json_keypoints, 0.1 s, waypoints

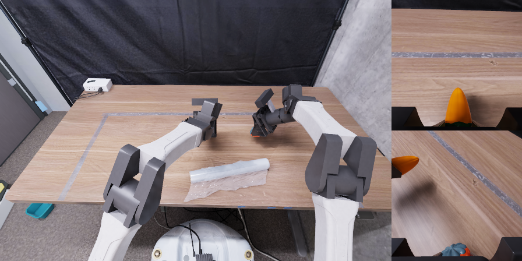R 570 -252 67, 46 57 -69, 78 -62 1, 39. L 568 -34 67, 80 -5 -59, -4 -100 3, 35. Camera 38 12 641, 69 -1 -73, -2 -100 0
{"right": {"points": [514.9, -320.2, 149.0, 546.9, -234.0, 66.4, 593.0, -270.6, 67.0]}, "left": {"points": [472.0, -28.0, 138.0, 567.1, -61.6, 67.5, 569.5, -7.0, 65.9]}}

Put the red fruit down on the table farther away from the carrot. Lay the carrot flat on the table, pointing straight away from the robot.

{"right": {"points": [517.7, -323.6, 121.4, 564.9, -250.1, 38.6, 580.9, -263.1, 38.7]}, "left": {"points": [467.8, -33.2, 107.5, 559.5, -49.6, 31.2, 560.9, -29.6, 31.2]}}
